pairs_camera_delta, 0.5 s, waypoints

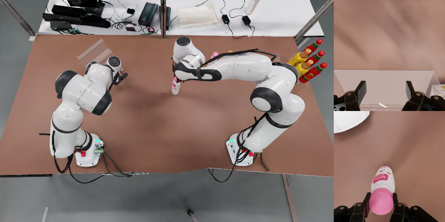R 68 -220 1162, -1 35 94, 38 87 -32, 40. L -430 -275 1335, -33 6 94, -65 71 -27, 67. Camera 1213, 1 -35 -94

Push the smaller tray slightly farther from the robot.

R: position x=+22 y=-17 z=-45 rotation rx=-0.3 ry=+0.2 rz=+0.0 grip=+27 | L: position x=-3 y=+37 z=-43 rotation rx=+0.0 ry=+2.4 rz=-1.1 grip=-38
